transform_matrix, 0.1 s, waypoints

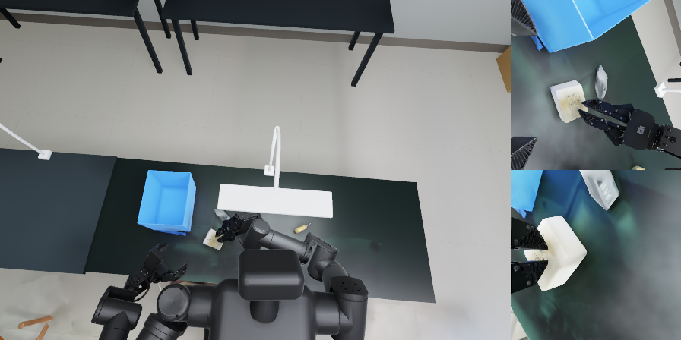R 248 192 63, -21 50 -84, -89 -45 -4, 14. L 158 333 190, 56 -41 -72, -58 -81 0, 108. Camera 51 36 1382, 38 1 -92, 7 -100 2
right matrix: 0.396 -0.894 -0.209 0.248 -0.746 -0.446 0.495 0.192 -0.536 -0.041 -0.843 0.063; gripper: 0.014
left matrix: 0.585 -0.583 0.564 0.158 -0.415 -0.813 -0.409 0.333 0.697 0.005 -0.718 0.190; gripper: 0.108

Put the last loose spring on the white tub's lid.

right matrix: 0.395 -0.895 -0.209 0.248 -0.747 -0.445 0.494 0.191 -0.535 -0.039 -0.844 0.062; gripper: 0.016
left matrix: 0.583 -0.577 0.571 0.158 -0.413 -0.817 -0.403 0.333 0.699 -0.001 -0.715 0.190
